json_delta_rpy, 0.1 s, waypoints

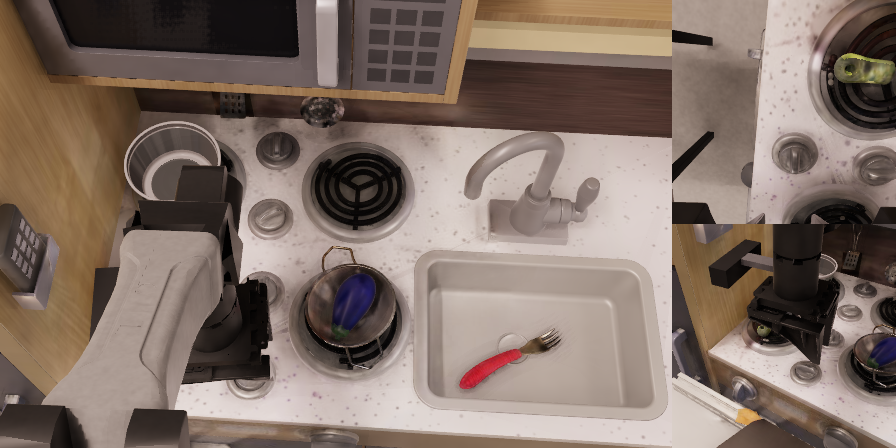R 293 -41 76, -2 0 -100, 99 11 -2, 39. Camera 18 -122 870, 47 2 -88, 4 -100 0

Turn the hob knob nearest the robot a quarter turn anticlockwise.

{"arm": {"position": {"x": 1.6, "y": 2.3, "z": 2.6}, "rotation": {"roll": 0.6, "pitch": 0.6, "yaw": 0.5}, "grip": 0.54}}
